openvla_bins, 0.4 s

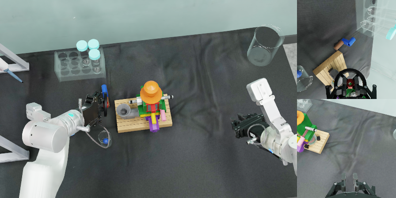R 240 55 986, -33 -25 91, 88 -42 21, 16. L -137 19 1058, 37 -26 89, 6 -95 -30, 16. Camera 1083, 0 -44 -90

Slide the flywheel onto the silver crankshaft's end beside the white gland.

128 128 128 128 128 128 56 148 128 127 112 139 106 0
